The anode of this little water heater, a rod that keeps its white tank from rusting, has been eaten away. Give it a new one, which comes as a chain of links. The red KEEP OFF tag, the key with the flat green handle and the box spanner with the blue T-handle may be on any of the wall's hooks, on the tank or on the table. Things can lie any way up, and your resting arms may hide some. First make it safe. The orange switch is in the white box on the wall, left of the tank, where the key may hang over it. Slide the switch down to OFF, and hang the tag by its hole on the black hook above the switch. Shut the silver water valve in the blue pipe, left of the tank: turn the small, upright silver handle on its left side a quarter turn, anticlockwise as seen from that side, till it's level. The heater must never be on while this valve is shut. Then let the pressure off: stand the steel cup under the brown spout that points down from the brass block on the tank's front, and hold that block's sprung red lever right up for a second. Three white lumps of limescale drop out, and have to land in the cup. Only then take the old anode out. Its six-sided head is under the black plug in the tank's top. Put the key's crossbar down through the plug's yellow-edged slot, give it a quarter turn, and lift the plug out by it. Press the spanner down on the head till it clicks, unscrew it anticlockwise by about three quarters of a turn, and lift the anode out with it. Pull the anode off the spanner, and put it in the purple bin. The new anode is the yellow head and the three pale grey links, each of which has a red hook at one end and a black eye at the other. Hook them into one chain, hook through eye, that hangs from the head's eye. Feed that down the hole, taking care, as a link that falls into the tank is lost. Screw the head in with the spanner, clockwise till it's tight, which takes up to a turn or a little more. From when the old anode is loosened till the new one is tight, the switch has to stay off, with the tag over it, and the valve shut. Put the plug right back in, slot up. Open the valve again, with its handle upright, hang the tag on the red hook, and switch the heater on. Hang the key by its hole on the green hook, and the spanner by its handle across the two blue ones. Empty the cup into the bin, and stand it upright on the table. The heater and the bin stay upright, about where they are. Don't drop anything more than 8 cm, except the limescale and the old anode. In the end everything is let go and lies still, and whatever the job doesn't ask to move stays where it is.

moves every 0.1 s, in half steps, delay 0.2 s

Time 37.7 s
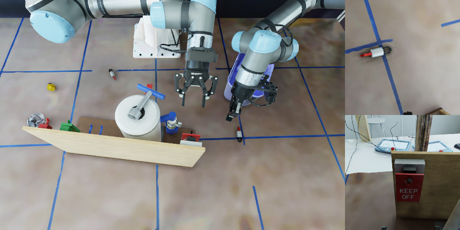C565 R524641328497568426400500504063 L566670323488591459475458413000

R298518608540460506509
R269524586538458506509
R252526567532458506509 L490498501
R243530557530458506507 L480496503
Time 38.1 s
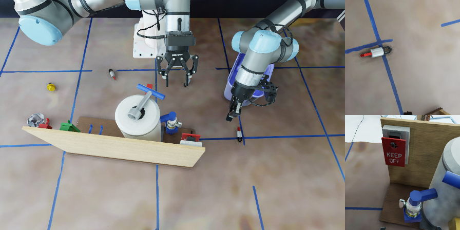C565 R505642344506580440401499489068 L566670323488591459475458413000

R241534544522460503508 L448488505
R240540536518464503506 L417480510
R240548522510468501507 L389474512
R243554513504472498505 L369468515
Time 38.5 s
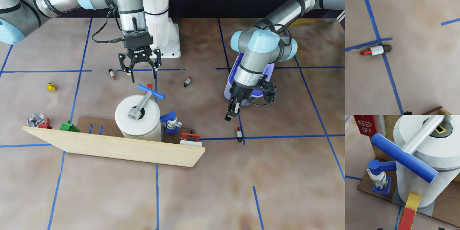C565 R475647350513587452404499472075 L563669324489591460475458413000

R244562501496478496505 L357466517
R246568491488482493500 L349464516
R247576479482486491500 L351464516
R247582471477490489500 L355466516
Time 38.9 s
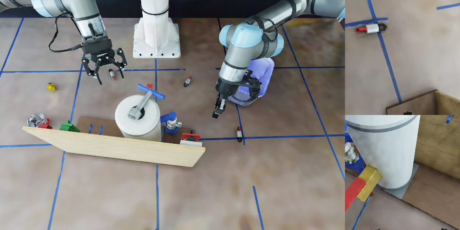C565 R444654352520587454408500461080 L547666325489591460475458413000

R246588463473492489500 L371468515
R244592459471494486500 L387472514
R242592456469496486500 L413480509
R240594456469496486500 L436486507
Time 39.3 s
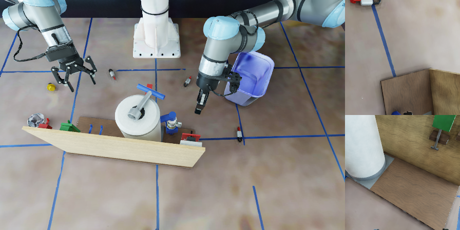C565 R415665348526581447410501457082 L530662327488591459475458413000

R242592456469496486505 L460492504
R246590459469496486505 L476496503
R270580462473496489506 L488498501
R293572467475498489506 L494498502
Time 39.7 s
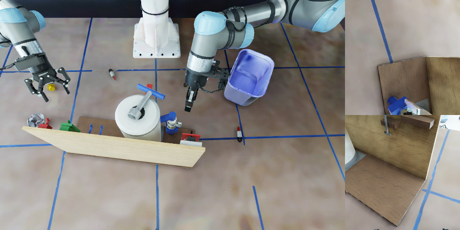C565 R385676342532572438411501455082 L523660328488591459475458413000

R337554475480498491500 L496500502
R375542481486500493500
R419526488490500495500
R452514491
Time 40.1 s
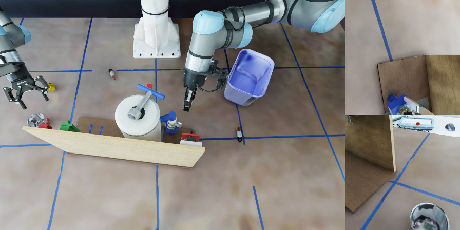C565 R363685339536564432411501454088 L523660328489591459475458413000

R474508495
R486504497
R492502498
R494500498
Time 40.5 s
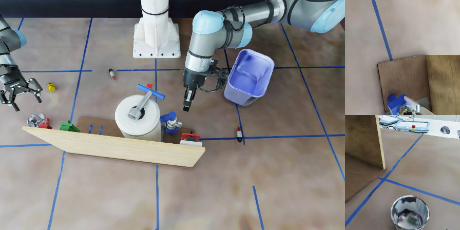C565 R357686338537562430411501454088 L522660328489591459475458413000

R496500498
R496500498
R496500498
R496500498
R496500500
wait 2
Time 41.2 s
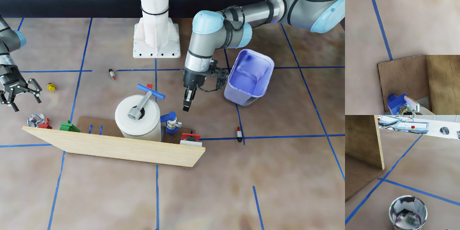C565 R357686337537561430411500454088 L522660328489591459475458413000

hold
L498514492
L497526486
L491552474
L488574463
L486566457
L486554455
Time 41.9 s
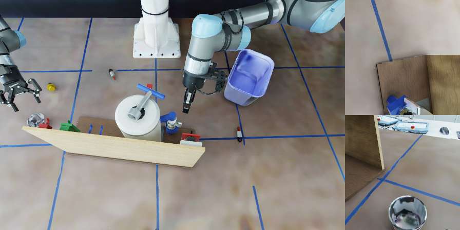C565 R357686337537561430411500454088 L522664326489591459475458413000

L486534455
L488518455
L488510453
L488510455
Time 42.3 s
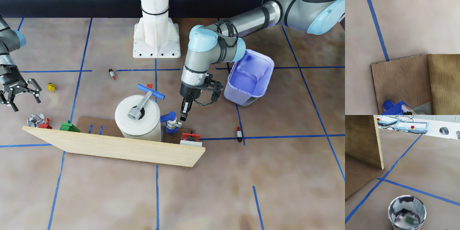C565 R357686338537561430411500454088 L520671321489591460475458413000

L490514457
L492518460
L494522466
L496526470
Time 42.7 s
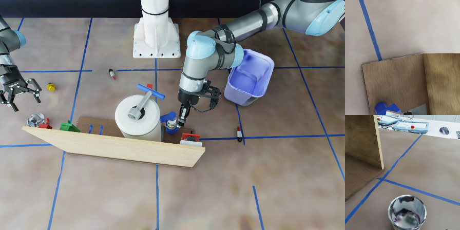C565 R357686338537561430411500454088 L518672316488591460475458413000

L499522480
L503520488
L504514494
L506512498
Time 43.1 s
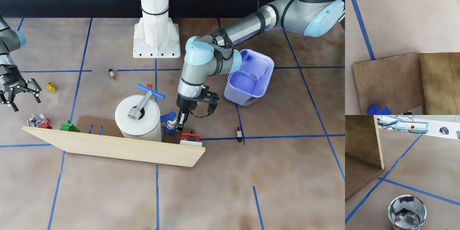C565 R357686338537561430411500454088 L517674313488590459475457413000

L506512500
L508510502
L508510502
L508510502
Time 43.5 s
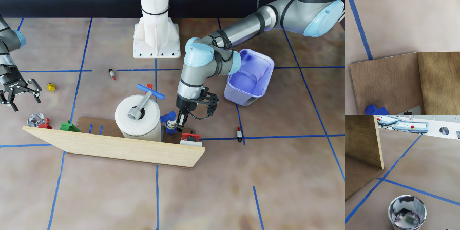C565 R357686338537561430411500454088 L517674312488590459476457413000

L508510502
L508510502
L508510502
L508510502
L508510502
L508510502
L508510502
R507510488 L510496509
R513520479 L511482515
R522538461 L515452527
R529554447 L516424537
R533558442 L523412551
R533560440 L535410564
R529548447 L548426577
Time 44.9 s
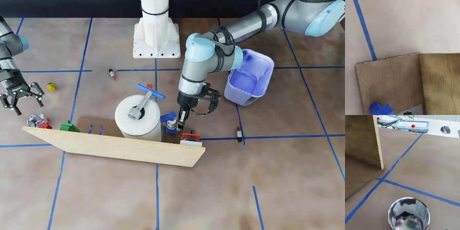C565 R360691333537561430411500454088 L519668316489591459475458413000

R522538457 L556440583
R514524471 L550458575
R507514482 L541470562
R503508490 L528482542
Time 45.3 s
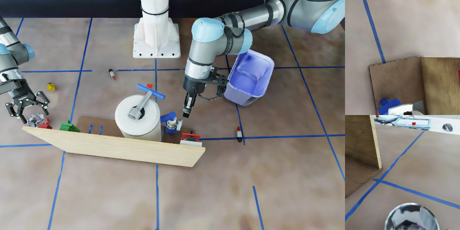C565 R363697327537561430411500454088 L524660325489591459475458413000

R500504496 L519490525
R500502498500500502460 L509494515
R500500500500500502460 L506498508
R498500500500500502460 L504498504
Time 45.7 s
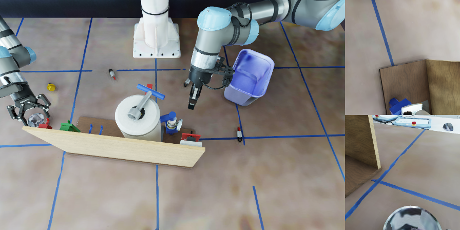C565 R364698326537561430411500454088 L527658330489591459475458413000

hold
R500498500500500500460
R500498500500500500460
R500498502500500500460
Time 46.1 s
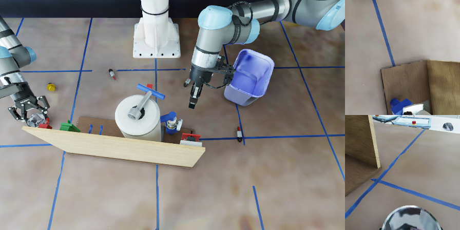C565 R364698326536562430411500454068 L528657330489591459475458413000

R508476508500500500460
R517456515
R545440526500498500490
R570430536500496500490
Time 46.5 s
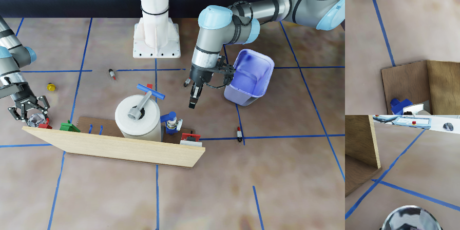C565 R364697326536562430411500454068 L528657330489591459475458413000

R614448544500492500490
R650466548500488500490
R678484551500486500490
R694496552500484500490
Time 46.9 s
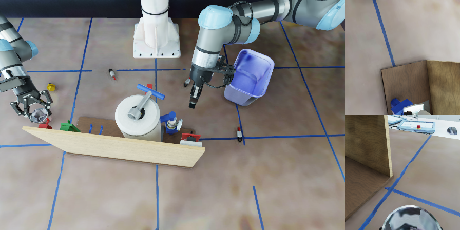C565 R374690330538562431412500452068 L528657330489591459475458413000

R706502553500484500490
R710504553500482500490
R712506553500482500490
R712506553500482500490
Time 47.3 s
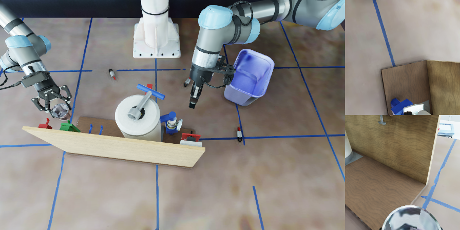C565 R398690335542562434416500446068 L528657330489591459475458413000

R713506553500482500490
R713506553500482500490
R713506553500482500490
R712506553500482500490
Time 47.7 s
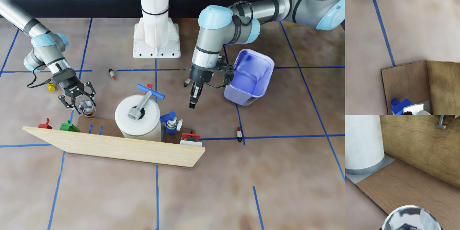C565 R423691341547562437420500440068 L528657330489591459475458413000

R710508553500484500490
R708510551500484500490
R694512536500486500490
R681512520500486500490
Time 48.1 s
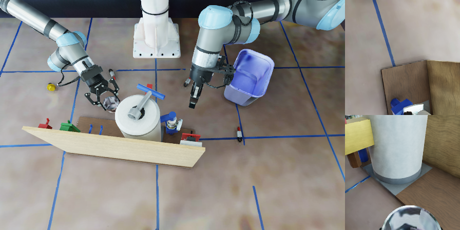C565 R449692347552562441424500434068 L528657330489591459475458413000

R657514490500490502490
R636516467500492502490
R617520444
R604520425
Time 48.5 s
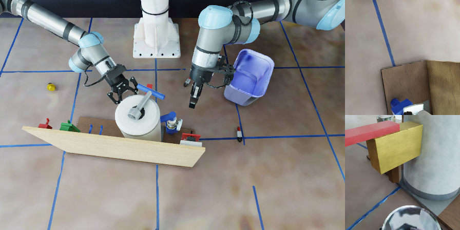C565 R471693349555562443428500431068 L528657330489591459475458413000

R577526436
R555530449
R532524468
R517518483
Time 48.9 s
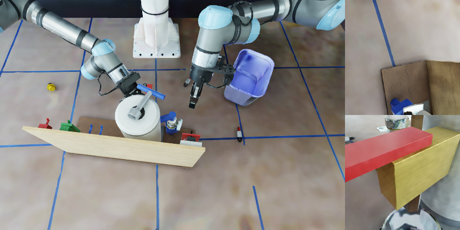C565 R482696341555562444429500430068 L528657330489591459475458413000

R506510492
R502506496
hold
hold
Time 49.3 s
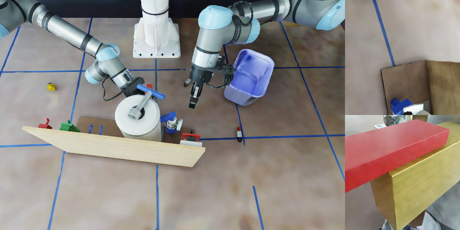C565 R485698339555562444429500430068 L528657330489591459475458413000

hold
hold
R498500500500500500515
R498498500500500500515
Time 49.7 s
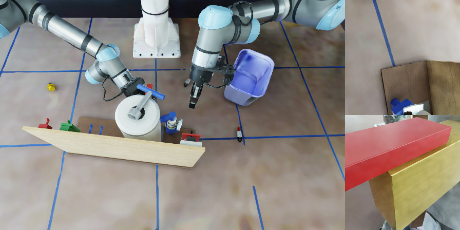C565 R485698339555562444429500430068 L528657330489591459475458413000

R498500500500500500515
R498500500500500500515
R487488511500500500515 L496502506496508496500
R477476523 L493504512494516492500
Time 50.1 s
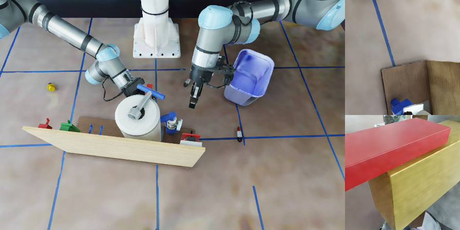C565 R485698339555562444429500430080 L528657330489591459475458413000

R456454542 L487508527485540481500
R437440561 L480512543477562473500
R395452563508500508500 L475514555470582464500
R355468558515502517500 L471516565464596458500
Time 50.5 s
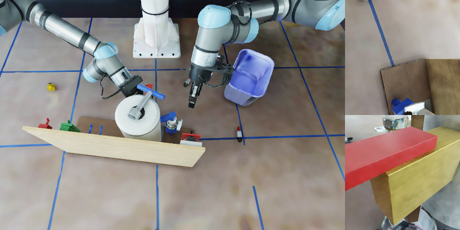C565 R481695341555562444429499430082 L527658332489590457465456417000

R315492548521502525492 L468518568460604454500
R287512543526502531492 L466518572458610452500
R268522534530502536488 L466518574458612452500
R258528531532502538488 L466518576458612452500
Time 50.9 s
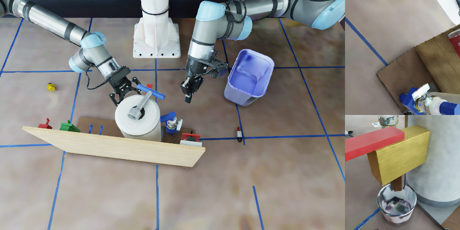C565 R463692348550569448429499430082 L523660339485585449429455446000

R254530531532502538488 L466518576456612452500
R252530531534502538492 L466520578456612452500
R255520543534504538490 L464520578456612452500
R257510553536506536492 L464520578456612452500
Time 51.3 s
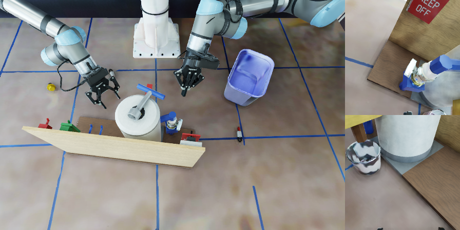C565 R434695351538582457429497430070 L519663348476579444406467493000

R264490572538510534489 L450524573454598458500
R269474586540514532491 L436528571454586466500
R273460598542518530489 L407540563451558481500
R276452606543520528491 L381546558448534497500
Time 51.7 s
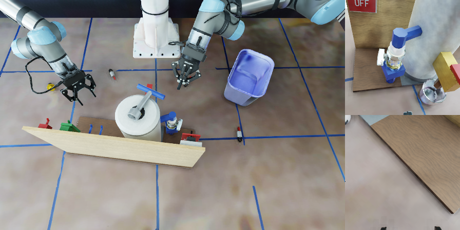C565 R405696358524592470427496432062 L514665357465574443409488540000

R282448609543520528489 L363546545452514507500
R288446611541520526492 L354542532455500516500
R310450600537518524491 L375528515469496514500
R333454589533516520493 L398514501479496511500
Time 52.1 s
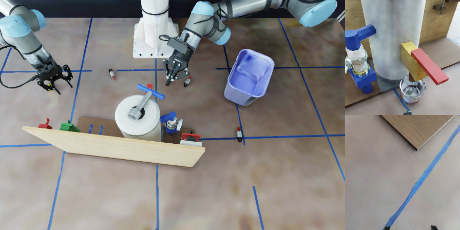C565 R378691370510598486422499437053 L500670362458562434416500554000

R372464569525512515495 L432506496490498505500
R405474553519510511500 L458502496
R440482535512506509500 L478500499
R465490520508504504500 L488500499
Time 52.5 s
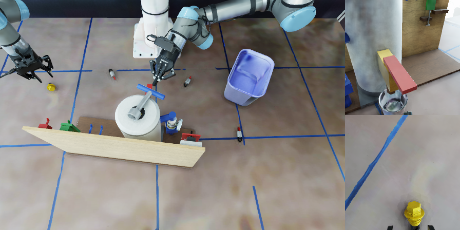C565 R359686380502600498419500442046 L488672363456554428415500552000

R481494511 L494500502
R490496505
R496498504
R498498502
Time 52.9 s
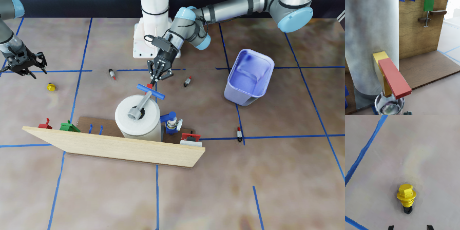C565 R355685382500600501418500443046 L487672362456554428415500552000

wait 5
L497500486
L493500474
L492490464
L492482458
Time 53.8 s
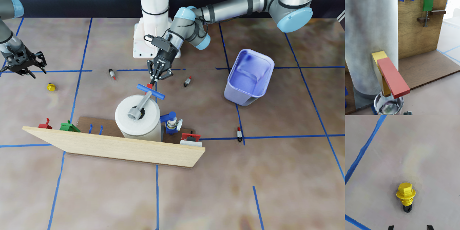C565 R355685382500600501418501443046 L486672362456554428415501552000

L492468462
L496458468
L497450474
L497444476
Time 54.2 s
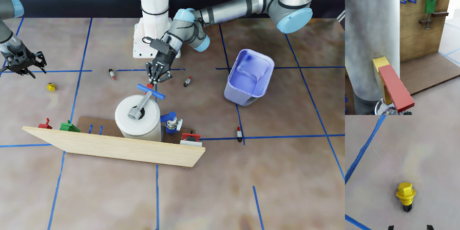C565 R355685382500600501418501443046 L485670358456554428415501552000

L497446476
L497450474
L497454474
L497458474
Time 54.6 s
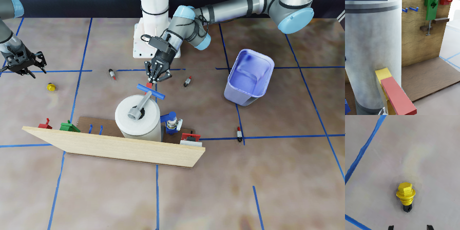C565 R355685382500600501418501443046 L485665355456555428415501552000

L497468478
L499478484
L499484490
L500490494
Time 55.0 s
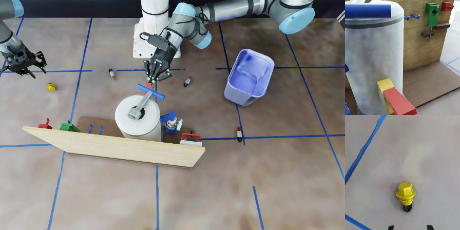C565 R355685382500600501418501443046 L485661353456555428415501552000

L500492496
L500492496
L500494496
L500494496
L500494496
L500494498
L500496498
L500496498
hold
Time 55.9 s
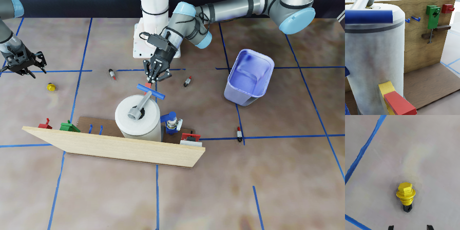C565 R355685382500600501418501443046 L485660352456554428415501552000

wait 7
R504516494500496500500 L500512508
R509532490500492502500 L501522516
R517560481500484502500 L503544526
R523582473500480502500 L504564534
R521588475500482500500 L512574543
R517586481500484500500 L519576551
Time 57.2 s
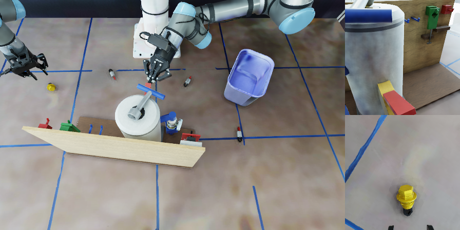C565 R356690381499600501420500440046 L485662353456554428415500552000

R511578489500490500500 L527562559
R506572494500494500500 L534546568
R504552496 L529530554
R502536498 L522520539
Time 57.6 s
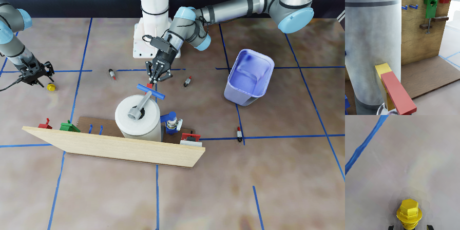C565 R358700379499600501424500435046 L487669359456554428415500552000

R502520500 L513512525
R500510500 L507508514
R500504500500500500460 L506506508
R500502500500500500460 L504506506
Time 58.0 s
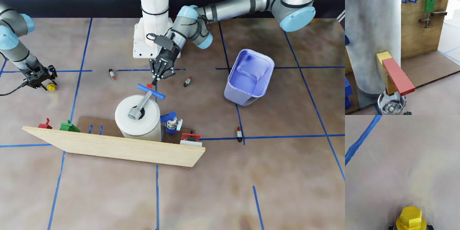C565 R358704379499600501424500435046 L489671364456554428415500552000

R500500498500500500460 L502506504
L502506504
R500500500500500500463 L502506504
R500500500500500500474 L502506504
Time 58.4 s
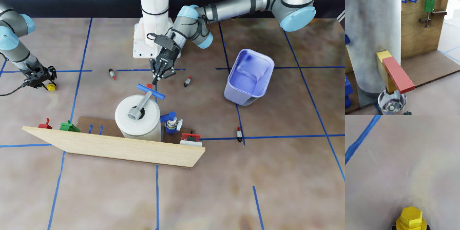C565 R358704379499600501424500435026 L489671364456554428415500552000

R500500500500500500474 L502506504
R500500500500500500474 L502506504
L502504502
hold
